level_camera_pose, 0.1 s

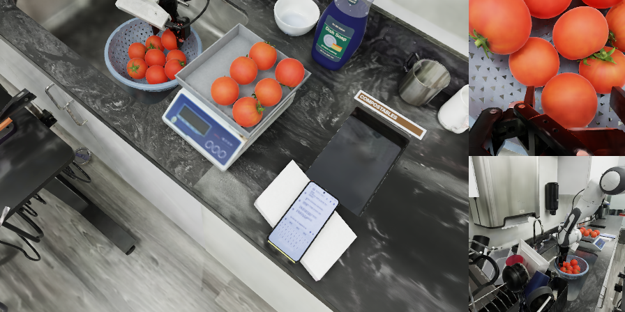R -145 747 703, -1 100 -2, -86 0 51, 79. Camera 672, 5 91 41, 100 -6 0
R464687426499600498414500551079

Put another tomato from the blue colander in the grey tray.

R465689427500600500415500552079
